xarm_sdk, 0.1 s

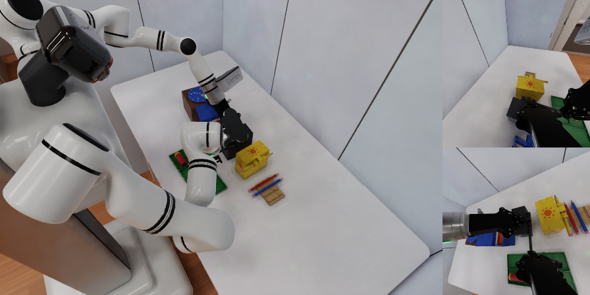R 330 -19 92, 28 39 -88, -5 -91 -42, 7. L 433 -5 111, 19 -61 -77, -96 -29 0, 0. Camera 66 -501 847, 31 52 -80, 85 -52 0
right.set_servo_cartesian([329.8, -18.6, 91.7, -154.4, -13.5, -9.5])
right.set_gripper_position(94)
left.set_servo_cartesian([432.7, -5.3, 111.3, -179.7, -40.1, -73.3])
left.set_gripper_position(0)

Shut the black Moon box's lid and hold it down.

right.set_servo_cartesian([347.1, -19.7, 91.6, -154.4, -13.5, -9.5])
right.set_gripper_position(0)
left.set_servo_cartesian([432.6, -5.4, 111.3, -179.7, -40.1, -73.3])
